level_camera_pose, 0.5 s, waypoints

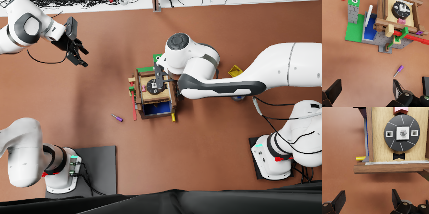R 72 908 421, 7 100 -2, -11 3 99, 82. L -360 896 577, 51 84 -16, 16 -28 -94, 88. Camera 1171, -1 94 35, 100 1 0
R518727355507600498489503599082 L410724394551584484516472406088

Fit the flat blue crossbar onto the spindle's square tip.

R569744359516599500495501600082 L410724394551584483516471406088
